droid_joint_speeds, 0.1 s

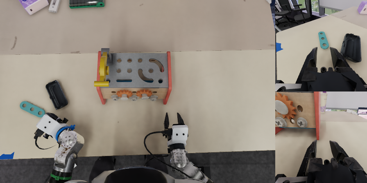R joints 22 -45 30 -43 27 6 -42, 225 -140 59, 96 2 -29, 3 -100 0, 35. L joints 9 29 -3 -29 -52 17 75, 223 318 40, 51 75 -42, 82 -57 -3, 34. Camera 103 -6 847, 26 -1 -97, -2 -100 1

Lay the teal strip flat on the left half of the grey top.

[-0.04, 0.01, -0.01, 0.03, 0.03, 0.01, 0.01, 0.56, -0.16, 0.00, 0.13, 0.10, -0.22, 0.09, 0.01, 0.56]
